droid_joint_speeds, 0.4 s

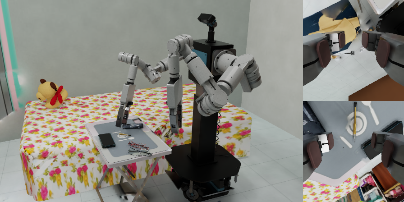R joints 163 -103 46 52 -144 96 -100, 621 -54 68, 29 13 -95, 55 79 28, 101. L joints -152 -63 123 -106 -79 137 -25, 435 434 222, -9 -2 -100, -65 -75 8, 51. Camera 1028 1678 881, -32 -88 -34, -94 34 0

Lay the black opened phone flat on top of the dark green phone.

[-0.04, -0.04, -0.89, 0.58, -0.19, 0.29, 0.57, 0.00, 0.00, 0.00, 0.00, 0.00, 0.00, 0.00, 0.00, 0.50]
